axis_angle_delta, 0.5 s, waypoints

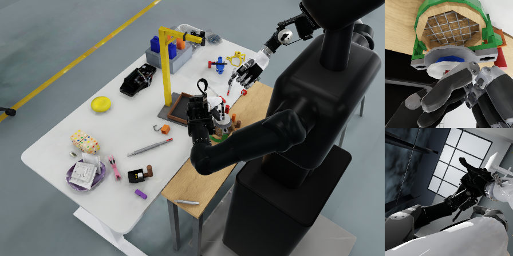R 306 -22 318, 5 96 27, 39 23 -89, 73, tips -14 99 193, -13 193 199, -26 128 150, -48 134 143, -69 139 137. L 320 7 107, -60 -36 -72, 53 -85 -1, 18, tips 57 137 190, 60 177 200, 60 135 146, 80 139 136, 101 145 128. Camera -145 775 1143, 40 -48 -78, -77 -64 0

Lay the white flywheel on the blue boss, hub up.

right position: 0.0 0.0 0.0; gripper: 7.8; thumb: 0.0 0.0 0.0
left position: 0.1 -0.1 -0.5; rotation: -0.55 -0.80 -0.25 0.2; gripper: 2.5; thumb: 0.0 0.0 0.0; index: 0.0 0.0 0.0
